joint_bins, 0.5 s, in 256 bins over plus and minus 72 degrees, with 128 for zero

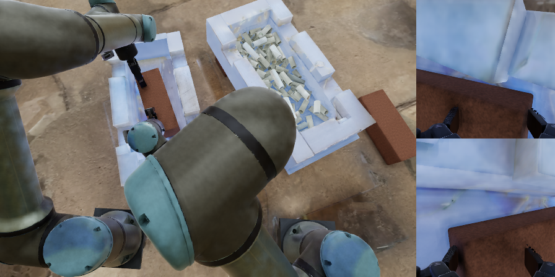R joints 136 -46 115 -183 -104 116, 390 225 87, 45 14 -88, 84 26 47, 80. L joints 87 -42 86 -109 -105 62, 584 314 81, -41 -24 -88, 77 42 -48, 80. Camera 75 0 925, 31 3 -95, 5 -100 -2

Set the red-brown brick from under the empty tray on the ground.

130 129 126 130 126 131 233 128 128 128 129 129 130 233
